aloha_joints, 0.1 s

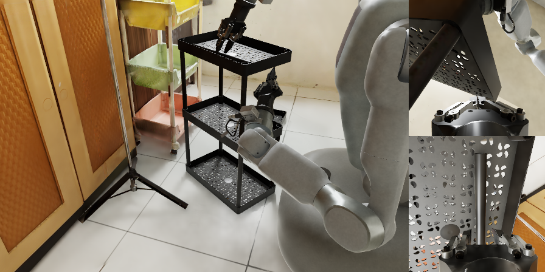R joints -86 -55 69 114 20 0 -53, 483 -141 595, 42 6 -91, 44 86 26, 38. L joints 58 -70 3 -102 -55 10 57, 301 -143 553, 2 -89 45, -87 21 44, 0. Camera 147 913 952, 30 -79 -53, -94 -34 -2
[1.016, -1.220, 0.054, -1.784, -0.958, 0.180, 0.987, 0.00, -1.508, -0.966, 1.202, 1.992, 0.355, -0.004, -0.921, 0.39]

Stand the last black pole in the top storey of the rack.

[1.016, -1.220, 0.054, -1.784, -0.958, 0.180, 0.987, 0.00, -1.508, -0.963, 1.199, 1.999, 0.352, -0.008, -0.918, 0.00]
